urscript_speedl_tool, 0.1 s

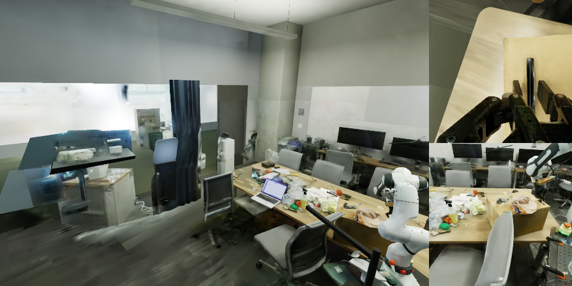R 1496 1072 1414, 0 89 -46, -80 28 53, 26. Camera 1215, 0 26 97, 100 0 0

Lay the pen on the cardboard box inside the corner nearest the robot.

speedl(in_tool([0.079, -0.055, -0.188, -0.02, -0.02, -0.04]), a=5)
rq_move(63)
